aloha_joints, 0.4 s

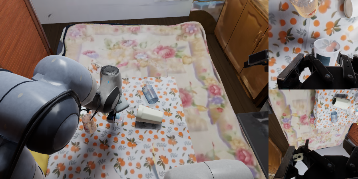R joints 2 -49 -40 -133 -2 109 -26, 325 -494 457, 46 24 -85, 2 96 28, 88. L joints -60 9 29 -144 -6 152 80, 405 27 75, 1 3 -100, 96 -27 0, 55. Camera -127 -25 958, 62 -6 -78, -10 -100 0
[-1.042, 0.153, 0.507, -2.522, -0.110, 2.652, 1.402, 0.62, 0.029, -0.861, -0.690, -2.323, -0.034, 1.910, -0.449, 1.00]

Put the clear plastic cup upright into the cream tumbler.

[-0.845, 0.310, 0.327, -2.342, -0.516, 2.622, 1.777, 0.16, 0.029, -0.861, -0.690, -2.323, -0.034, 1.910, -0.449, 1.00]
